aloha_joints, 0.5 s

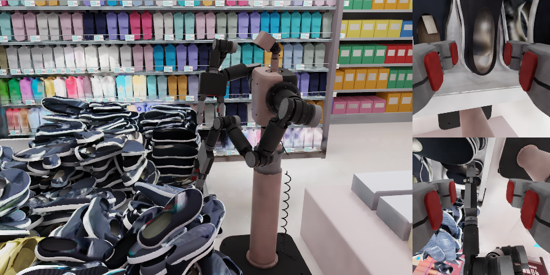R joints -11 111 -142 94 67 -116 0, 321 -33 428, 11 31 -95, -98 -14 -16, 92. L joints -105 -108 152 -97 1 97 -68, 410 59 115, 25 -29 -92, 0 -95 30, 85. Camera 525 1774 1015, -10 -93 -34, -99 10 0
[-1.833, -1.877, 2.652, -1.689, 0.012, 1.698, -1.191, 0.80, -0.194, 1.935, -2.484, 1.645, 1.170, -2.019, -0.005, 0.87]

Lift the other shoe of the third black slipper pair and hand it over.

[-1.824, -1.874, 2.640, -1.602, 0.017, 1.605, -1.176, 0.49, -0.194, 1.935, -2.484, 1.645, 1.170, -2.019, -0.005, 0.87]
